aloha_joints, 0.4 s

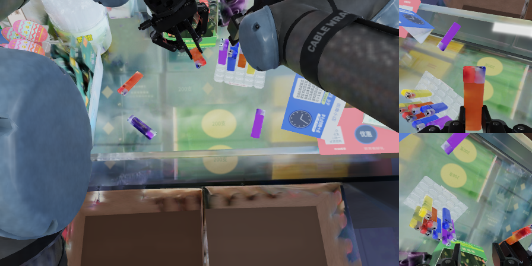R joints -66 -101 -106 -43 103 176, 586 -121 196, 20 34 -92, -52 83 20, 40. L joints -98 -119 -84 -74 66 155, 598 -23 142, -16 -39 -91, -34 88 -32, 21. Camera 75 -6 751, 46 -3 -89, -4 -100 1
[-1.704, -2.079, -1.460, -1.295, 1.147, 2.706, 0.24, -1.147, -1.771, -1.855, -0.752, 1.805, 3.073, 0.46]

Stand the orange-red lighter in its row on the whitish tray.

[-1.645, -2.134, -1.405, -1.523, 0.956, 2.135, 0.00, -1.124, -1.718, -2.101, -0.288, 1.937, 2.661, 0.45]
